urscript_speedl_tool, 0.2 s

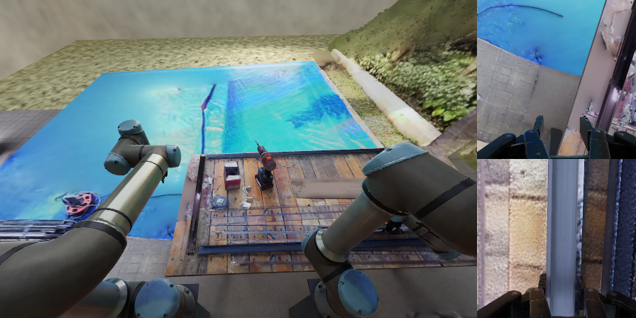R 688 908 402, 0 100 0, 6 0 -100, 36. L -386 708 534, -1 100 0, 94 1 34, 48. Camera 928, -1 72 69, 100 1 0

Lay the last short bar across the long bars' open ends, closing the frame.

speedl(in_tool([0.003, -0.006, -0.027, 0.00, 0.00, 0.00]), a=5) # right
rq_move(255) # right
speedl(in_tool([0.000, 0.000, 0.000, 0.00, 0.00, 0.00]), a=5) # left
rq_move(115) # left
